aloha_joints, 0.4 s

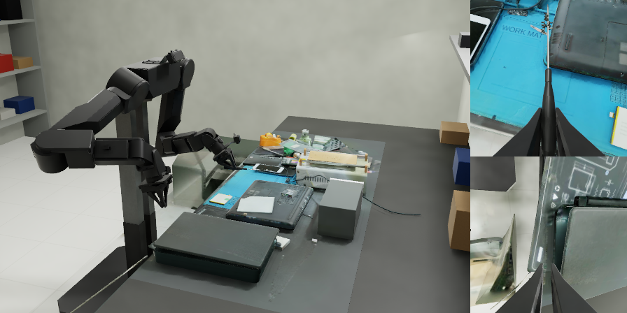R joints 28 64 -11 -125 -20 61 52, 213 -362 117, 28 2 -96, 96 6 29, 9. L joints -12 -1 -34 119 -24 42 -77, 291 116 86, 61 15 -78, 23 -97 -1, 15. Camera 939 -1669 826, -32 88 -34, 94 34 0
[-0.204, -0.015, -0.588, 2.083, -0.426, 0.726, -1.346, 0.15, 0.489, 1.114, -0.193, -2.178, -0.343, 1.068, 0.915, 0.09]

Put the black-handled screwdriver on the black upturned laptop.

[-0.062, -0.003, -0.534, 1.985, -0.321, 0.630, -1.350, 0.00, 0.489, 1.114, -0.193, -2.178, -0.343, 1.068, 0.915, 0.09]
